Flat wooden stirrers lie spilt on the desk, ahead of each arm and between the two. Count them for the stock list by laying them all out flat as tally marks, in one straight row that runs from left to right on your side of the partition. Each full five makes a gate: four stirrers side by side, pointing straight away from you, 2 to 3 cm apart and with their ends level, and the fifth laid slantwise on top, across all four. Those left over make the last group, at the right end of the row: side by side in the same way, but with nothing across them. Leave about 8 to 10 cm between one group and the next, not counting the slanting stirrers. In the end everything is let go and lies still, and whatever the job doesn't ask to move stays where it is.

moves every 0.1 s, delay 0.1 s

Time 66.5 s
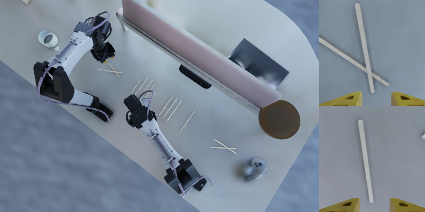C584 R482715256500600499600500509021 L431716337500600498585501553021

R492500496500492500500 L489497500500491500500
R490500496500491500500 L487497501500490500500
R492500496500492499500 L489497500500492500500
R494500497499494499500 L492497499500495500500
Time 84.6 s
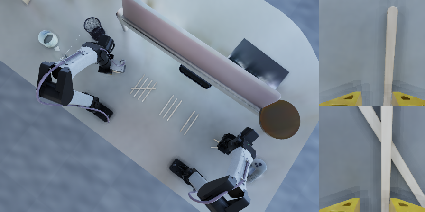C584 R581737226500600501442500419021 L429737331500600502487502401022

R492506497 L498510491496500501500
R496503498 L499505495
R498502499 L500502498
hold
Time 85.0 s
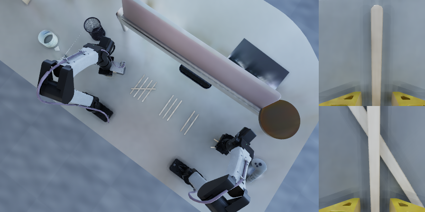C584 R578739225498600499443498418021 L428739328499600499487498401022

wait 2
R499501500500500500495 L500501499500500500495
R500502500500500500495 L500502499500500500495
R499502499500500500490 L500502499500500500490
R498502498500500501491 L499502498499500501491
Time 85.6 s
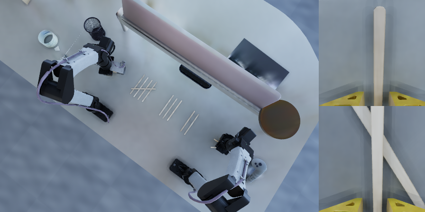C584 R579739226499600500443499418015 L428739329499600500487499401015

R500498499500500500493 L500498499500500500493
R503492502501500499495 L501495502501500500495
R502486504502500498495 L508487500502500499495
R502481507503500497500 L514479499503500499500
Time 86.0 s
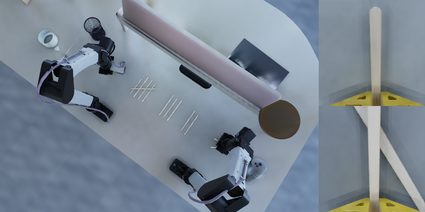C584 R579739226499600500443499418005 L428739329499600500487500401005

R499477510503498497500 L525475495504496499500
R497475513504496496505 L535472496506492498500
R496476516504490495500 L538474493506486498505
R496476517505484495500 L538477490505481498500
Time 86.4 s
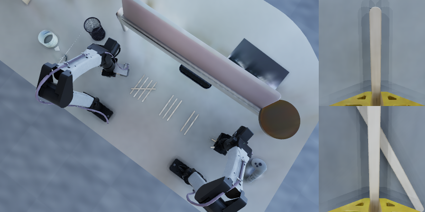C584 R574736226497600498447497415005 L435735324498600498487498401005

R495478516504480495500 L539479489505478498500
R494479516504477495500 L540480489505477497500
R492480516504475496500 L540481488505476497500
R491481514504474496500 L539483486504476498500
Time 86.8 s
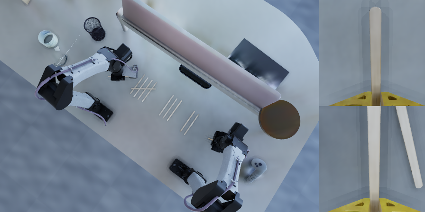C584 R569733229498600499465498406005 L446732318498600499501499400005

R491483514503474497500 L539485485503476498500
R490484513503474497500 L539487484503476499500
R489485513503474497500 L539489483502476499500
R488485514504474497500 L539490482502476499500
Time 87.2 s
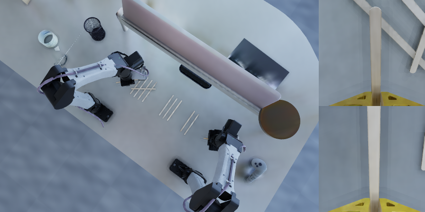C584 R564732231498600498490498400005 L458730311499600500518500402005

R487486513503474497500 L539490483502476499500
R487487512503474498500 L540491482502476499500
R487488511503474498500 L540491481502476499500
R487489512503474498500 L540492480502477499500
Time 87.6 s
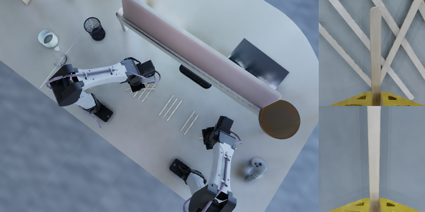C584 R558731233498600498517498401005 L469729304498600500536500407005

R485490511503474498500 L540493480502477499500
R485491511502474499500 L540494480502477499500
R485492510502475499500 L540495479501477499500
R485493510502475499500 L540496479501478499500
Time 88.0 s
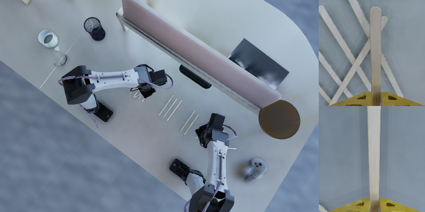C584 R552731235498600497543498410005 L481729297497600499553501415005

R485495511503474499500 L540498478501478499500
R486497511502475500500 L539499478501479499500
R491497508502482500500 L528498485502484499500
R493500507502483500500 L524500487502485498500
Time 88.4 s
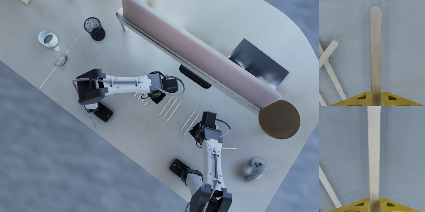C584 R546731237499600497564498423005 L492731289497600498567501426005

R494502508502484500500 L523501489502486498500
R493504506501484500500 L524502488502487499500
R495503504500488500500 L519500490502490499500
R496504503500491500500 L516501493502492498500
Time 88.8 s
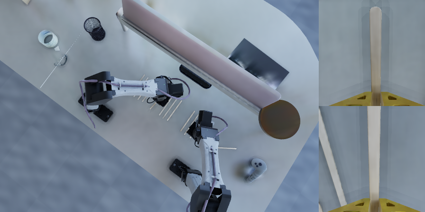C584 R544732238499600497575499433005 L497733286496600498575502434005

R498505504501493500500 L514502495502493498500
R499505503501494500500 L513504496502494498500
R499504502501495500500 L514504496502495498500
R499502502501496500500 L512500496502496498500
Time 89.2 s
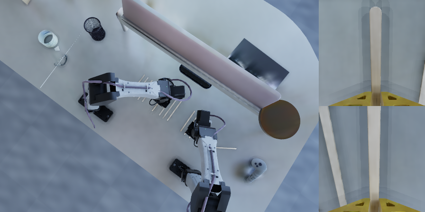C584 R543734239499600497578499438005 L499736285495600498579503439005

R500503503 L511500497502497497500
R500504503 L512501497502498497500
R500503503 L509501498502499498500
R500501502 L506502498
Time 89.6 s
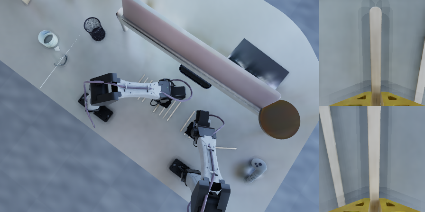C584 R543736239499600498580499439005 L500737284496600498581502441005

R501501503 L507501498
R501500503 L506500498
R501500502 L505500498
R501498502 L505499498
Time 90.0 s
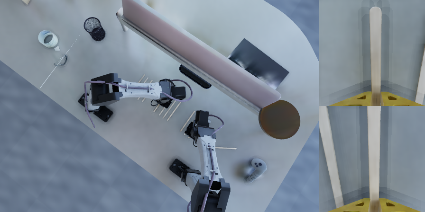C584 R542737239499600497580499440005 L500738284496600498581502441005

R501498503 L505499497
R501498503 L505499498
R501498503 L505499498
R501498503 L505497500
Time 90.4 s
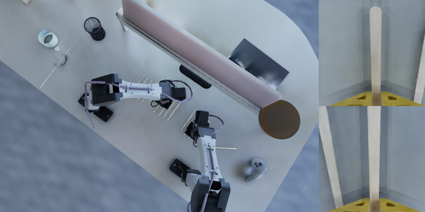C584 R542737239499600497580499440005 L500738283496600498581502441005

R501498503 L505497501
R501498503 L504497502
R501498503 L502499502
R501498503
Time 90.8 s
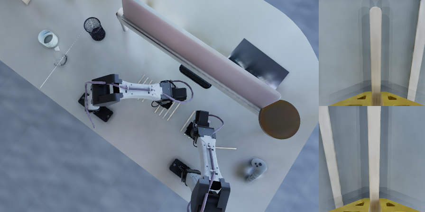C584 R542737239499600497581499441005 L502738283497600499581502442005

R501498503
R501498503
R501498503
R500498503
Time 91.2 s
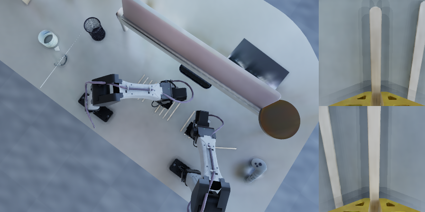C584 R542737239499600497581499441005 L502738284497600499581502442005

R500498503501501500518 L500500500500500500519
R500498503501501500518 L500500499500500500519
R501498502501501500511 L500499500500500500511
R500498502
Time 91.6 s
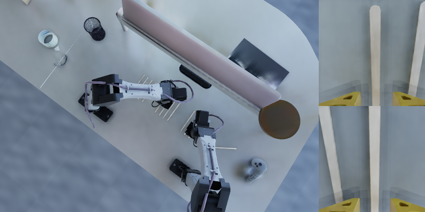C584 R543737239499600498581499441021 L502738284497600499581502442023

R503491505502500500500 L501489503500500497500
R506483509505500500500 L502479506500500495500
R512477503504504500500 L493470512500500495500
R517475495503507500500 L485461517500501495500
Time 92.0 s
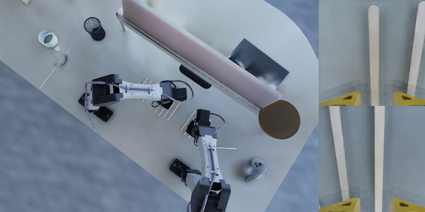C584 R544734241500600500580501440021 L502737284497600500581502442023

R521477491502511500500 L477458523500501495500
R523479490502513500500 L469463526500501497500
R525482487501515501500 L462472525
R526483486501516501500 L460476524
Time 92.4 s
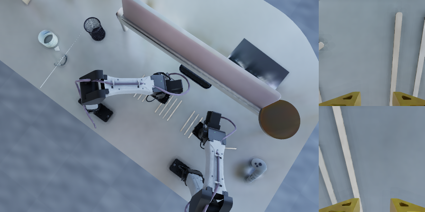C584 R551727238500600501571501430021 L497726290502600500582498443023

R526484485501516501500 L459477524499503501500
R525485485501516501500 L459477524499503501500
R526486485501516501500 L459479524499503500500
R526487485500516501500 L459480523499503500500
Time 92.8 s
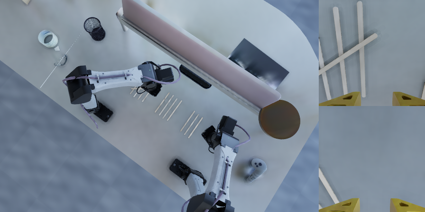C584 R561723233500600500557501418021 L486719298500600500583500444023

R525488484500516500500 L458481522499504500500
R525489484500516501500 L458482522499504500500
R526490483500516501500 L457483521499504501500
R526491483500516501500 L457484521499504501500
